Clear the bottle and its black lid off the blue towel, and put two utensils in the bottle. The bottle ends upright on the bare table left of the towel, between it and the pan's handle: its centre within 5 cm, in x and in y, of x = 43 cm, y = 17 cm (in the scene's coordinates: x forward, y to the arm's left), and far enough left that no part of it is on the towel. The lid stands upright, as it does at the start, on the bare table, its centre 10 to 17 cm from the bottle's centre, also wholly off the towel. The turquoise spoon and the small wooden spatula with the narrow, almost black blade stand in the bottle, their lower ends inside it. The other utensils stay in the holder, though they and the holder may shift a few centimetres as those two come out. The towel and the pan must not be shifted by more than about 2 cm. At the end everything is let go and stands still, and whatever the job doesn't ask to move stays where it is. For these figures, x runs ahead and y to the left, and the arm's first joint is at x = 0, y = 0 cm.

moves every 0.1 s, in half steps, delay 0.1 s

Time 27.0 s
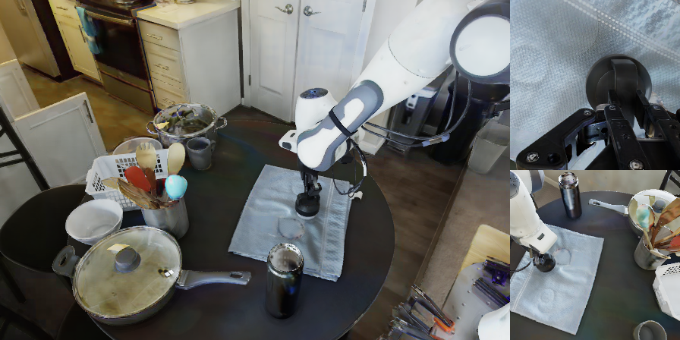C540 R542679430508600501519499402020e590532367

R528476406
R526476405
R526478394
R523480413
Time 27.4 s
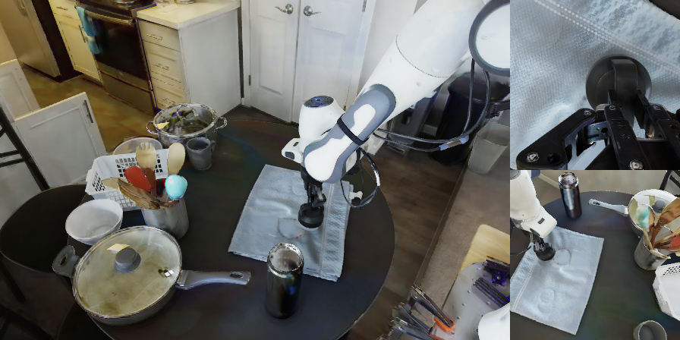C540 R543679420508600501519499402020e591528362

R523480408
R523478406
R525480396
R524480415
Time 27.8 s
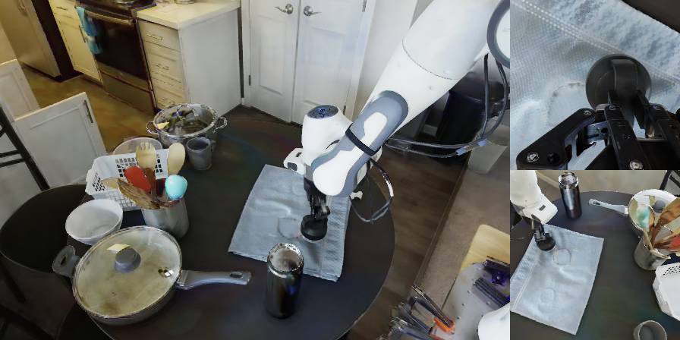C540 R543678409508600501519499402020e591524357

R524480411
R525482409
R525482396
R524484417
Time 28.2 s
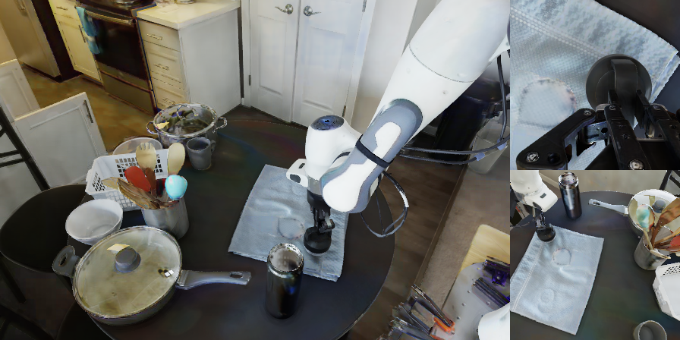C540 R544678396508600501519499402020e592521352

R523484413
R524484411
R524486400
R523486419
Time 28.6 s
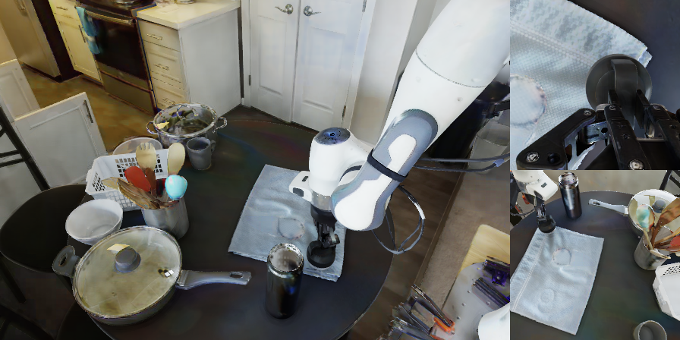C540 R545679386509600501519499402020e592519348

R523486415
R523488413
R523488408
R522488423
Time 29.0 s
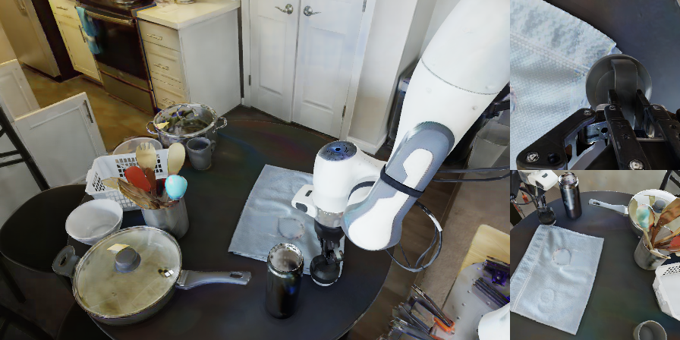C540 R546679375509600501519499402020e592518344

R522496434
R522504446
R521508454
R519512460
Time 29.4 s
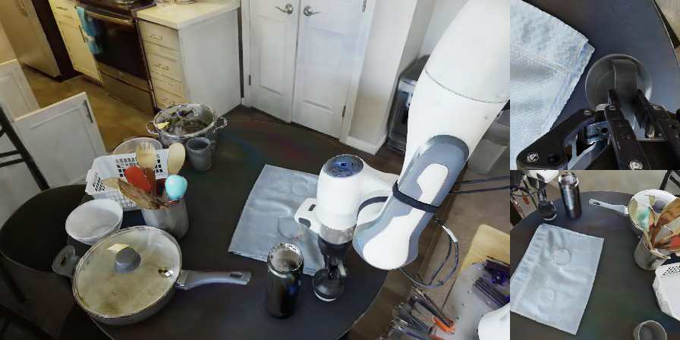C540 R547680366509600501519499402020e591517341

R518512468
R516514478
R516516487
R516518491
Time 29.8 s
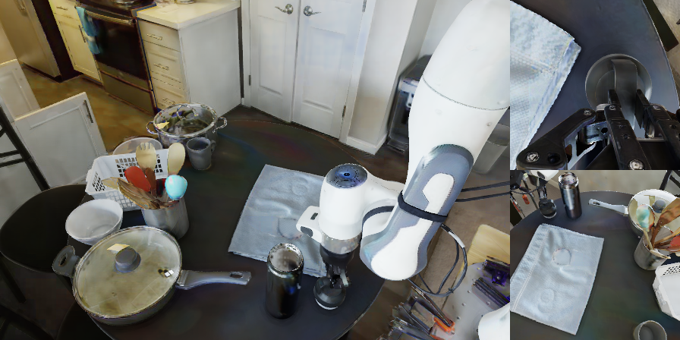C540 R547682362508600501519499402020e590518340

R515520493
R514522492
R512516491
R511510493
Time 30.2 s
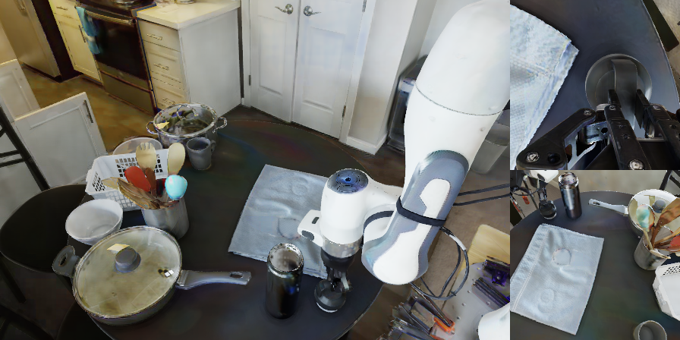C540 R548685361508600501519499402020e588519341

R508504496
R508502496
R510502497
R508502496
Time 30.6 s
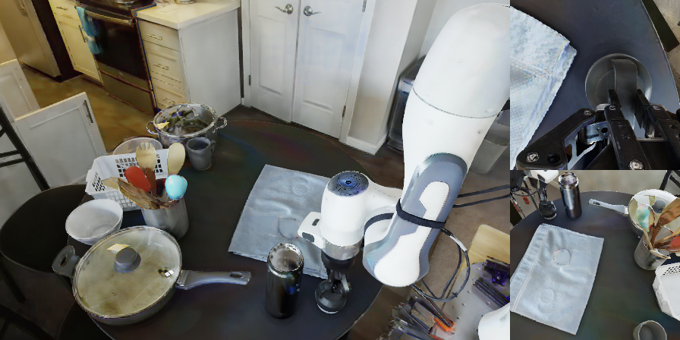C540 R548686361508600501519500402020e587520341

R508502496
R508502496500500500524
R508502496498500499524
R510502497498500499524
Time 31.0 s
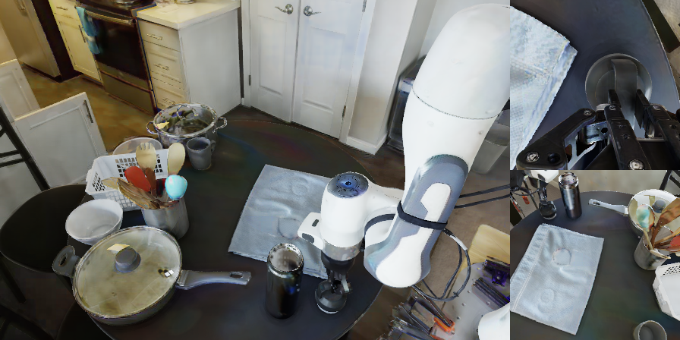C540 R548686361509600502519500402024e586520340

R507502498498500499516
R507500498500500500507
R504498499
hold
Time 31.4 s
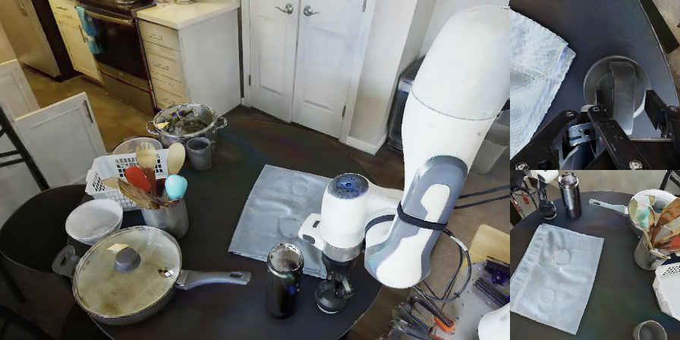C540 R549686360509600502519500402044e586520341

hold
hold
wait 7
R500472500
R500446500
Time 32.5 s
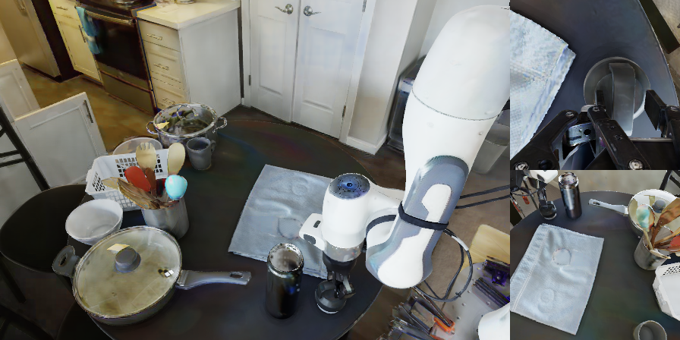C540 R549686360509600502519500402044e587519340

R499406502
R499372504498500499500
R490350516499502504500
R484340526497502508500
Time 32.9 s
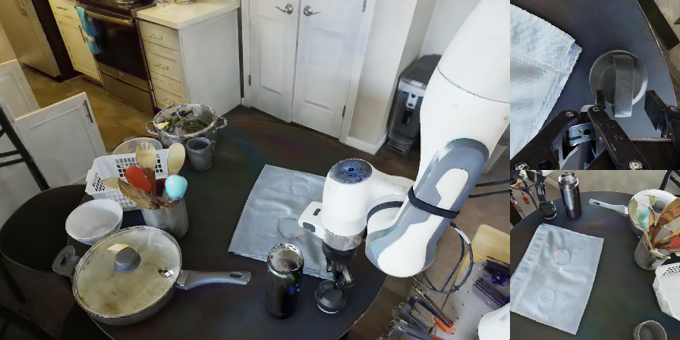C540 R547673363507600502517501401044e598513335

R477346540496502511500
R468356548495502515500
R450372556493504519500
R431386560492504521500
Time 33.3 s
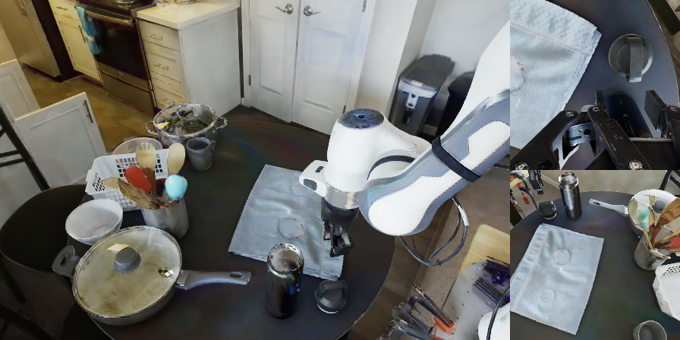C540 R543653370501600503513503401044e613506327

R418412555493502519500
R412434549492502516500
R410452542491502514500
R432476524491500507500
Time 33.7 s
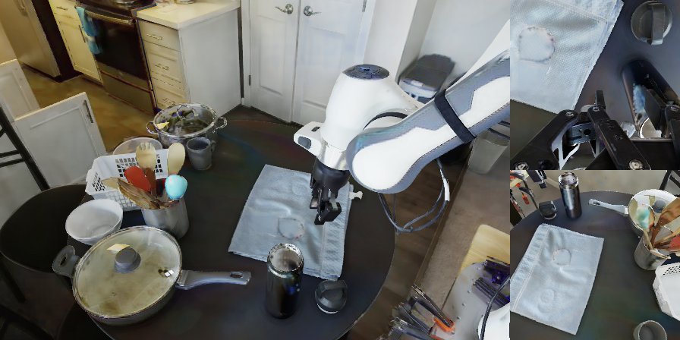C540 R533639379489599504509505401044e619505324

R425486524491498507500
R416494525490498509500
R401492532490500511500
R416498525490498509500
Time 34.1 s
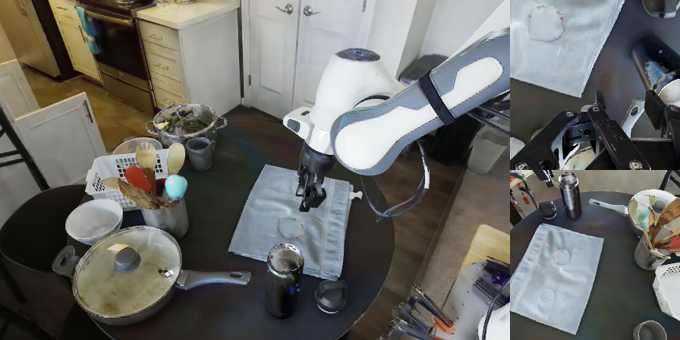C540 R525634384484599503506504400044e617506326

R410502525492498510500
R406504525492498510500
R391502531493500512500
R407506522494498511500
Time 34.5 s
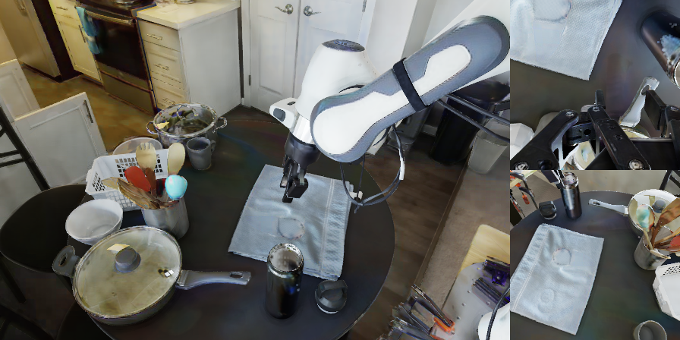C540 R515631389478598503503503400044e611507330

R401508521494498511500
R393510520493498512500
R380508525493498514500
R400512517493498512500
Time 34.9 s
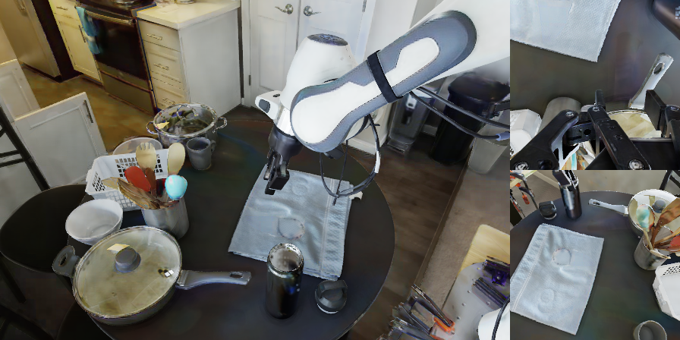C540 R506630393474597503501503400044e606509333

R397512520493498512500
R392512522495498513500
R380508525495500515500
R400512517495498513500
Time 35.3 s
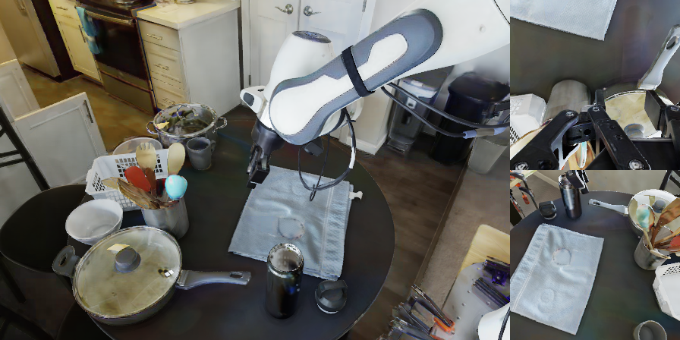C540 R495629397469595503499502400044e600512337

R398512518493498512500
R393512520495500515500
R382510527494500517500
R401512519495498513500
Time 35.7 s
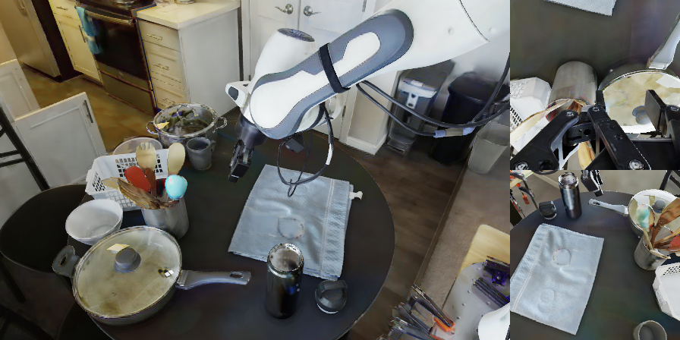C540 R485627401464593503497502400044e595515341

R400514519493498512500
R401514519493500512500
R400512519493500514500
R405514516493500512500
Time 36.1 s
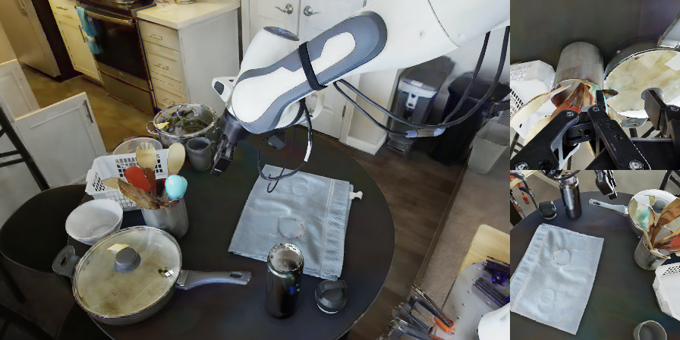C540 R475626405459591503496502400044e590519344

R420516509494500511500
R428518506494500511500
R435516502494500511500
R441516500493500508500
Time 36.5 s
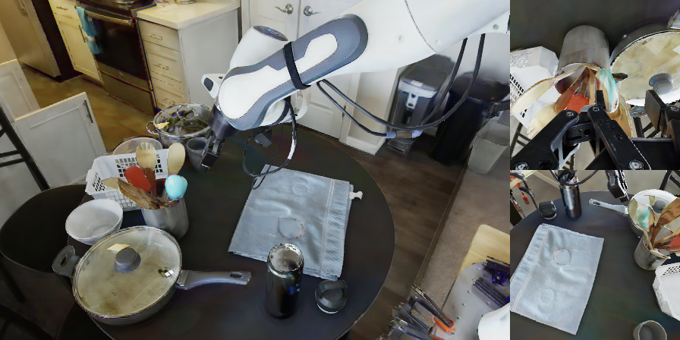C540 R467626409456590504494502400044e586523347

R443516498493500508500
R446516497493500508500
R448516496493500508500
R448516496494500506500
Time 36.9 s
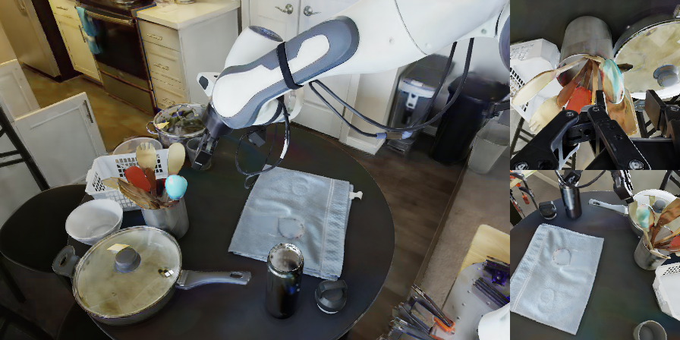C540 R464625410454589504494501400044e584524348

R453518494494498506500
R458518491494498506500
R464520489492498504500
R466518488492498504500
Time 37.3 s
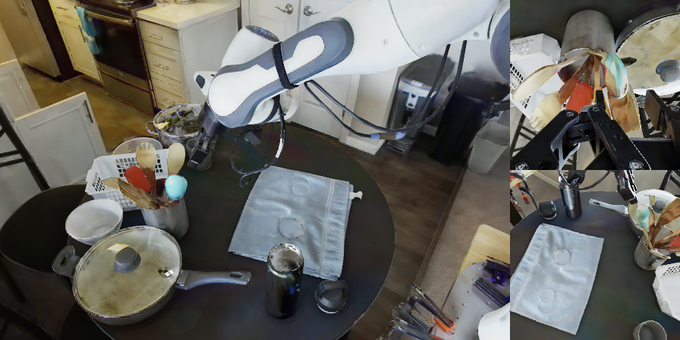C540 R461625411453588504494501400044e583526349

R469518486492498504500
R471518485492498504500
R475518487495498502500
R483514494
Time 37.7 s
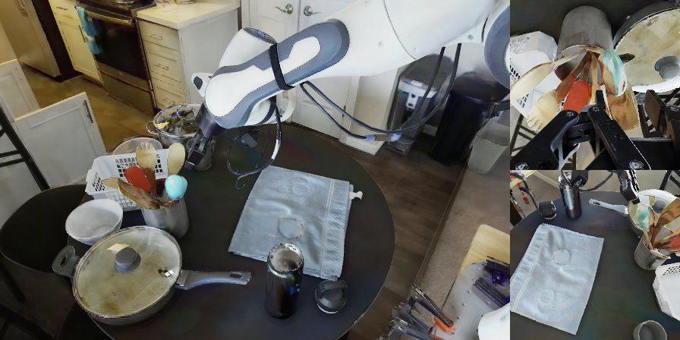C540 R459626410452588503493499400044e582527350

R490506498
hold
R501496498
R505496498
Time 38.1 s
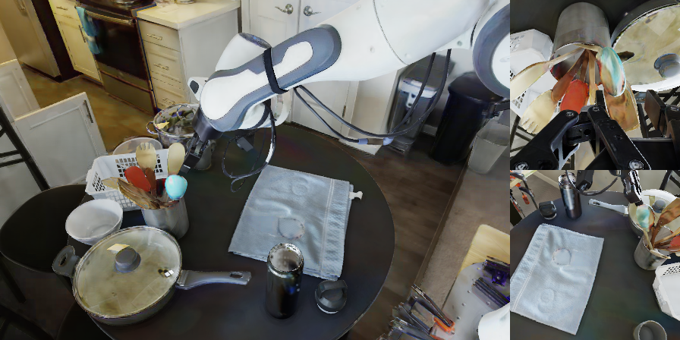C540 R457628410451587502494498400044e580529351

R506498496
R506498496
R506498496
R506498496
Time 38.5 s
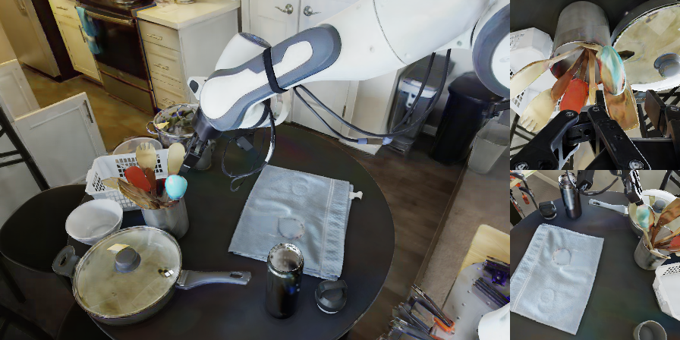C540 R457628410451587501494498400044e580529351

R506498496
R505498498
R505496498
R505498498
R505498498
R505500498
R505502498
R505502498
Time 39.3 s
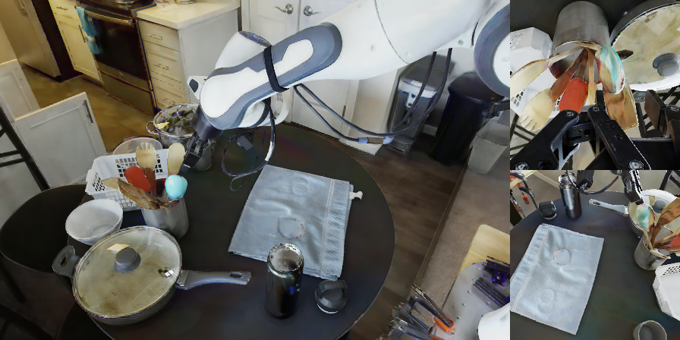C540 R457627410451587501495498400044e580529351

R504502499
hold
hold
hold
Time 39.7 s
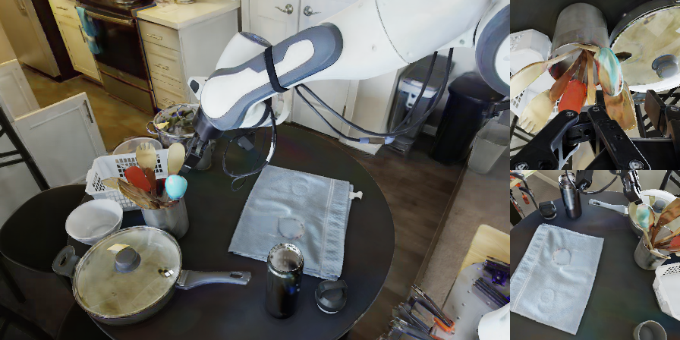C540 R457627409452588501495498400044e580528350

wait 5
R489518500
R479538499
R468556499
R461566503
R459560508
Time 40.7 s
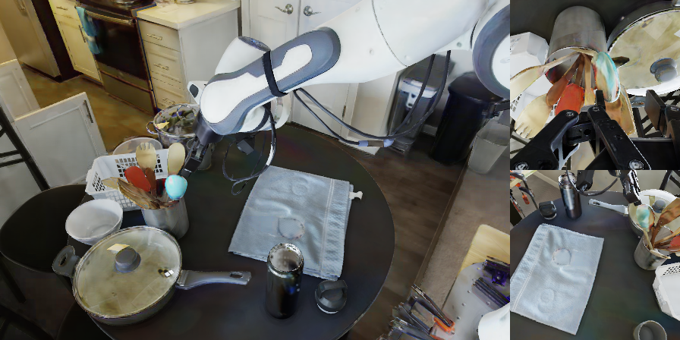C540 R457631408453588500495498400044e579529351

R455552513
R456542516
R457534518
R462526518
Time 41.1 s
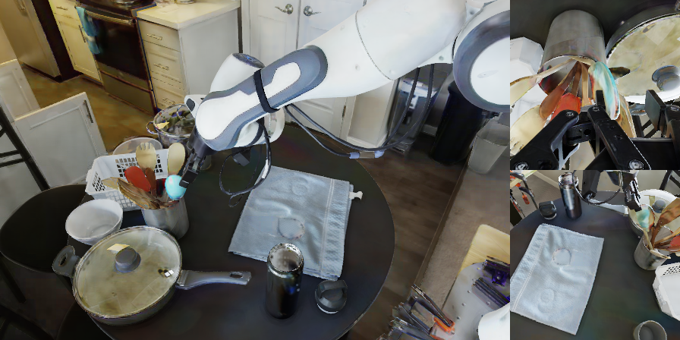C540 R455638407453588500495498400044e576533352

R462522516
R464522517
R465522515
R465526515
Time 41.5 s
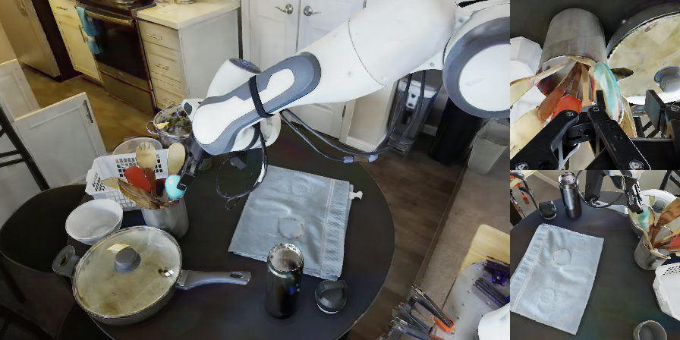C540 R453640407453588500495498400044e574536353

R467526516
R469522516
R471516515
R473512516
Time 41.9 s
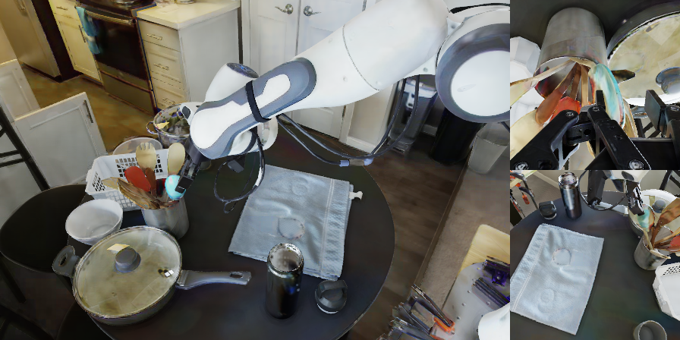C540 R452643407453588500495498400044e573537353

R476508515
R477508515
R477508515
R481510512501502503460
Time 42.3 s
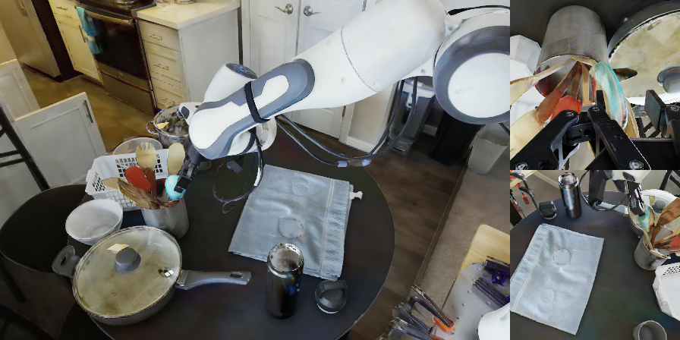C540 R451643408452588500495498400044e572538354

R484508509499502502460
R490506505500502500460
R496500501500502500469
R499496497500500500479
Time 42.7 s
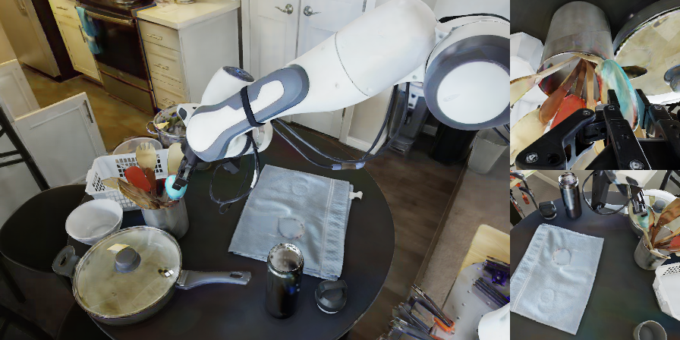C540 R448644410452588502494499400012e571541355

R501494496500500500488
R503496497500500500491
R505496498500500500491
R505496498500500500491
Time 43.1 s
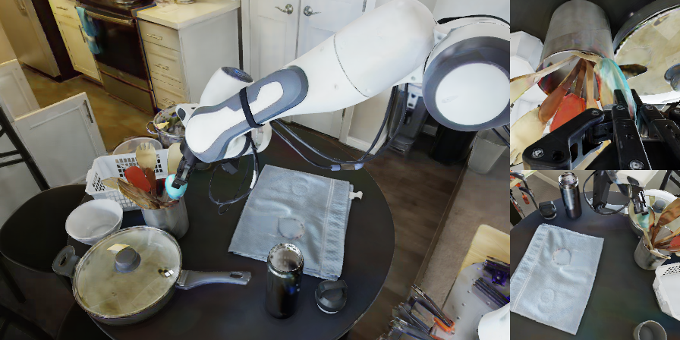C540 R448644409452588502494499400009e571541355

R505496498
R505496498
R505496498
R505496498
R505496498
R505498498
R506498500
R506498500
R506500500
R506500500
R504502499
hold
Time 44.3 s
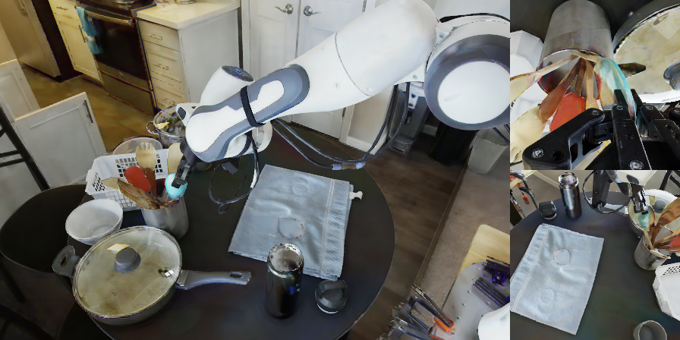C540 R448644409452588502494499400009e571541354

hold
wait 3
R507484492
R514468484
R527442472
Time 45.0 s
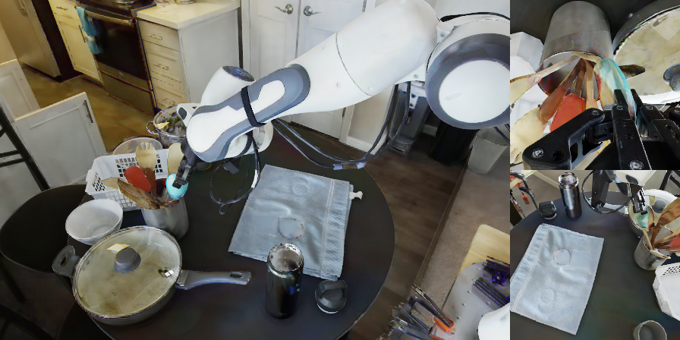C540 R449643409452588502494499400009e572539354

R540422461
R550406450
R559396443
R565394439
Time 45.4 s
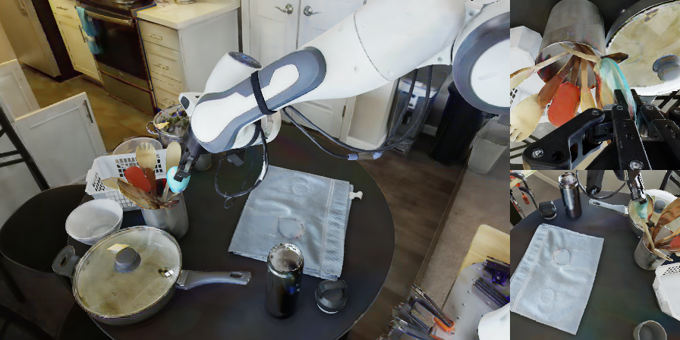C540 R452633405451587502494500400009e577532350

R568396437
R570398436
R570400436
R569400438496500494491
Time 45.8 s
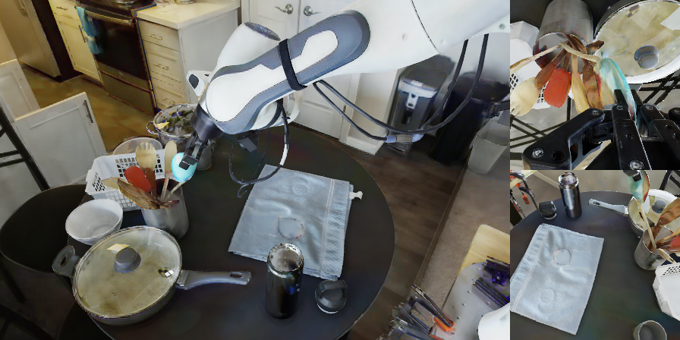C540 R459617398450587503494500400009e587520343

R571398439494500494491
R577396441489500490491
R584396445485500484491
R596394454478500477491
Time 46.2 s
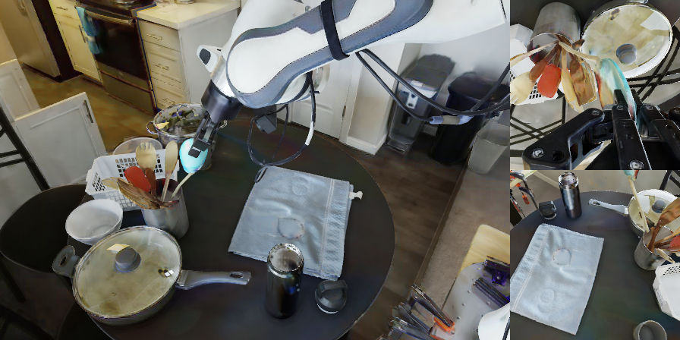C540 R468602390452588500495497400009e598512335

R602392465474500471491
R606394466469502468491
R604394466467502467491
R591412461469502469491
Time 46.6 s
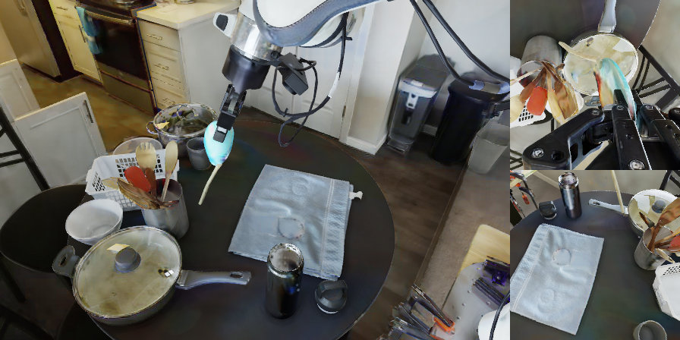C540 R487585382467593486493483402009e610507329

R579430459470500470491
R567448456472500473491
R559462454474500473491
R551470455476500478491
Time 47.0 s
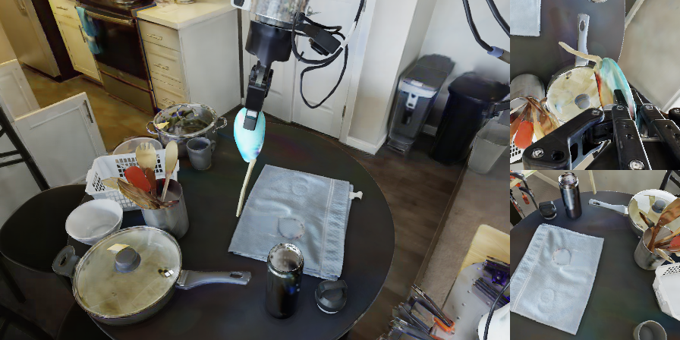C540 R499578375479594475490472404009e614506327

R543474458479500482491
R535476464482500485491
R523476472484500490491
R515476476486500493491
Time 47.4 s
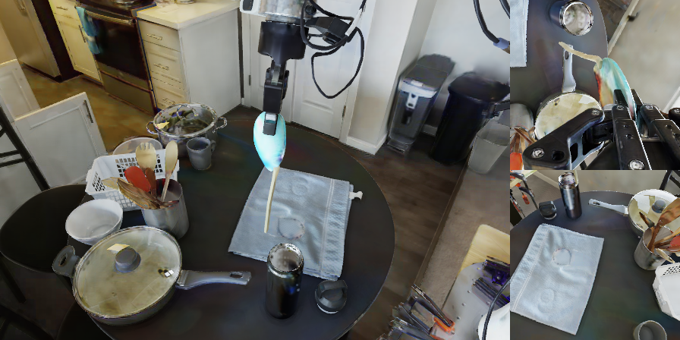C540 R507577369489594467487465407009e616506326

R512478479488500493491
R508480479487502495491
R505480481487502495491
R505480481488502498491
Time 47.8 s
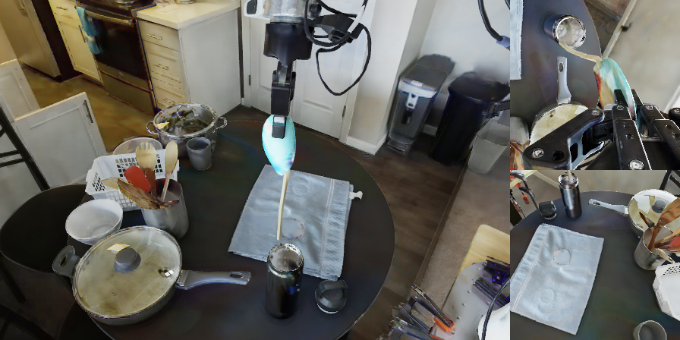C540 R510576367493593464485463408009e616506326

R505480481488502498491
R507480481488500498491
R504482482490500498491
R500482487492502499491
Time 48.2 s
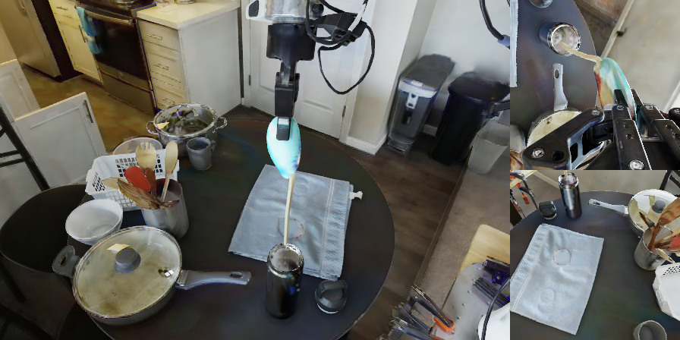C540 R512576364495592462484461409009e616506326

R497482490491502501491
R495484490491502501491
R495484492493502502491
R495484492493502502491
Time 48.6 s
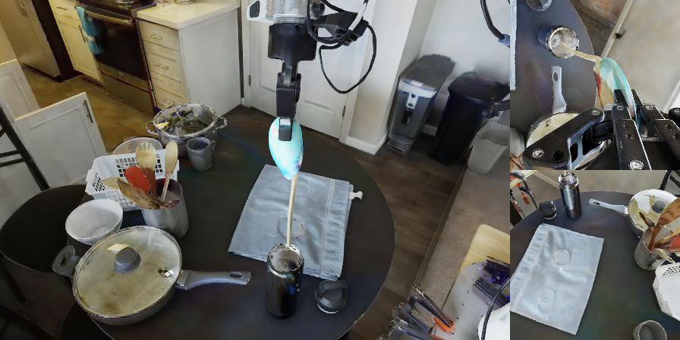C540 R512576364495592461484460410009e616506326

R493484495495500502491
R494488498
R494490500
R495494502
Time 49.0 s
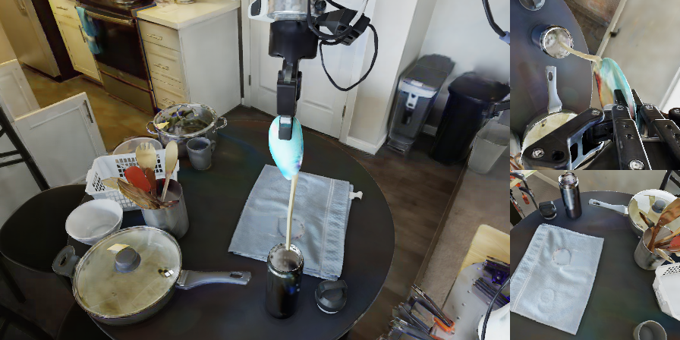C540 R512574363494591459483458411009e617506326

R495498502
R495500502
R497504501
R497504501
